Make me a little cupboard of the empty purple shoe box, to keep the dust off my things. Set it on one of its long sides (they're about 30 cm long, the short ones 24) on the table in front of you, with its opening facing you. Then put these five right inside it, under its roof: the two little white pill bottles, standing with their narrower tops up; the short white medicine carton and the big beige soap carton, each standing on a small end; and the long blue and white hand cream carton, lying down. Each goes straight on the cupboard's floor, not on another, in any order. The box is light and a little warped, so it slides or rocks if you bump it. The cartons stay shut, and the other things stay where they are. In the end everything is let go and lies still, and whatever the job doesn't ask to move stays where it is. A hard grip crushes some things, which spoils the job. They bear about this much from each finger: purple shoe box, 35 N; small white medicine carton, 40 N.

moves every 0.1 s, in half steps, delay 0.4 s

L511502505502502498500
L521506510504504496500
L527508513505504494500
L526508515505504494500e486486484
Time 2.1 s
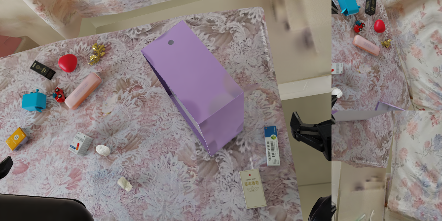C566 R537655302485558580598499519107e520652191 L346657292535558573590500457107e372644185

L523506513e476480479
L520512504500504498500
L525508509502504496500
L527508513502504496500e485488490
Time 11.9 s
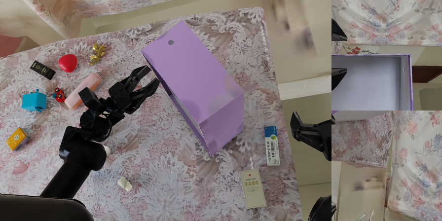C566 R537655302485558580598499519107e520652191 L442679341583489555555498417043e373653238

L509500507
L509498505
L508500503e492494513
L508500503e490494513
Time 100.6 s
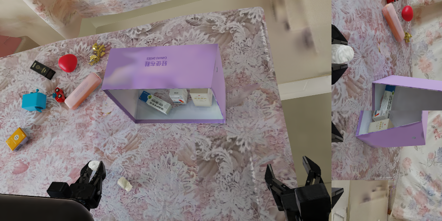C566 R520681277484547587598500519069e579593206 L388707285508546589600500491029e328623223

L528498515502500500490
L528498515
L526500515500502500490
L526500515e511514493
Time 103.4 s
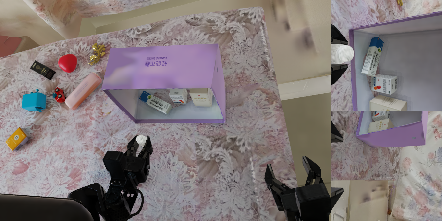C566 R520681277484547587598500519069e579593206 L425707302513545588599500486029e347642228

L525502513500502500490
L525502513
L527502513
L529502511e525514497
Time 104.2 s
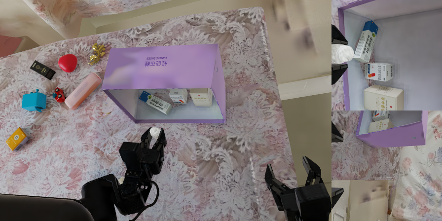C566 R520681277484547587598500519069e579593206 L436708308514545588599500484029e355647232

L517500512
L515502510
L513502506
L513502506
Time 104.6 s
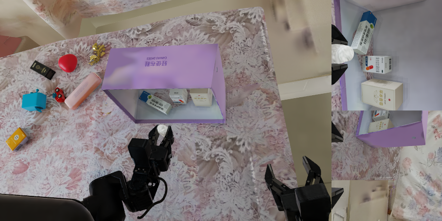C566 R520681277484547587598500519069e579593206 L441708309515545588599500484029e360649232

L513502506
L511500505
L509502505
L509502505
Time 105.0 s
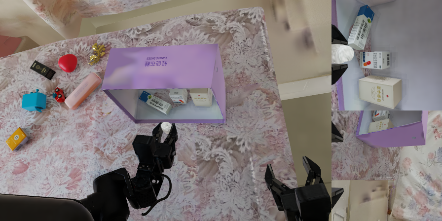C566 R520681277484547587598500519069e579593206 L444708311515545588599500483029e362650233

L510502503
L508500503
L508502503
L508502503
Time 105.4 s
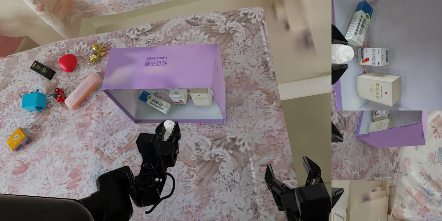C566 R520681277484547587598500519069e579593206 L446708312515545588599500483029e364651234

L508502503
L506502503
L506502503
L508502503500502500490
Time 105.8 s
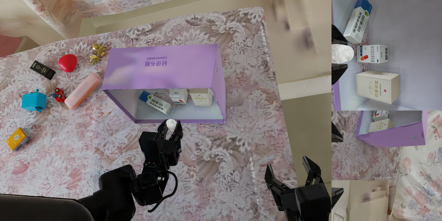C566 R520681277484547587598500519069e579593206 L448708313515545588599500483029e365651234

L508500503
L508500503
L508502503
L506502501
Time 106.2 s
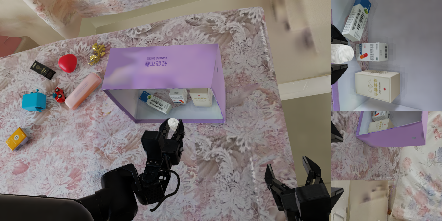C566 R520681277484547587598500519069e579593206 L449708313515545588599500483029e367652235

hold
hold
hold
hold
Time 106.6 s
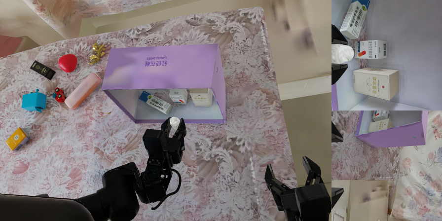C566 R520681277484547587598500519069e579593206 L450708314516545588598500482029e368652235

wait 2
L501502512
L503504523
L505502529
L503502527
L501502524
L501500522
L502500520
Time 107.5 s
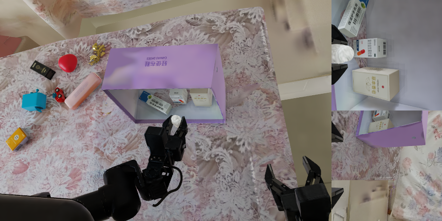C566 R520681277484547587598500519069e579593206 L451709316516545588598500482029e369652237

L502500518
L500502516
L502500516
L500500516
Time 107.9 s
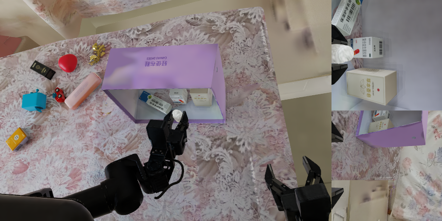C566 R520681277484547587598500519069e579593206 L452710321516545588598500482029e371652239

L501498512
L499500510
L501502510
L501502510
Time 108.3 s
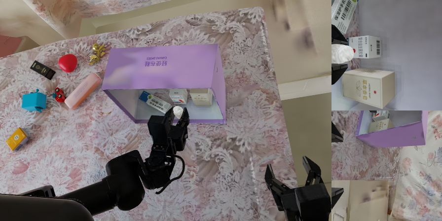C566 R520681277484547587598500519069e579593206 L452710323516545588598500482029e372652240

L501502510
L501502510
L499500510
L499500510
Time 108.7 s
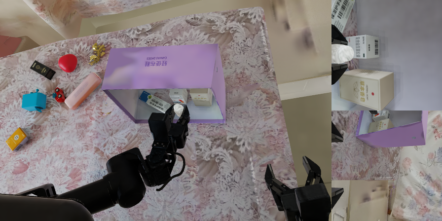C566 R520681277484547587598500519069e579593206 L453711325516545588598500482029e373652241

L501500508
L501502506
L499504506
L497506506
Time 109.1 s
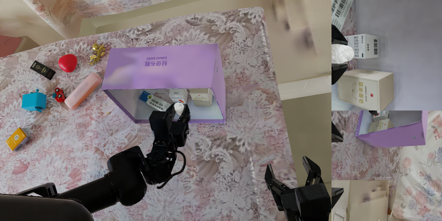C566 R520681277484547587598500519069e579593206 L453711326516545588598500482029e374652242

L499506506
L500502504
hold
hold
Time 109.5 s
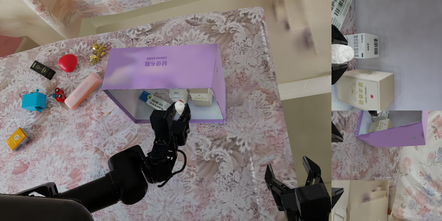C566 R520681277484547587598500519069e579593206 L453713327516546588598500482029e375653242

L500498502500500500514
L500498504500500500509
L500498502500500500507
hold
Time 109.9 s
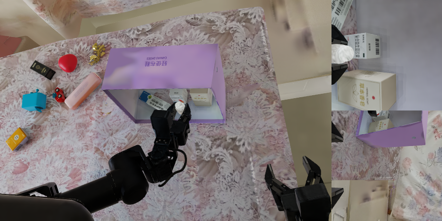C566 R520681277484547587598500519069e579593206 L453713327516546588598500482029e376653242

hold
hold
hold
hold
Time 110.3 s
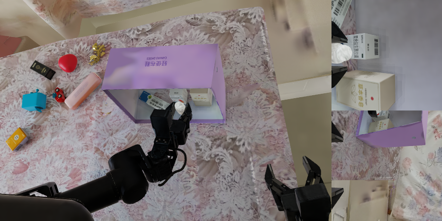C566 R520681277484547587598500519069e579593206 L453713328516545588598500482037e375653242

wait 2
L497498488
L495496477
L495498469
L496498467
L499500478
L499498478
L497492473
L497492470
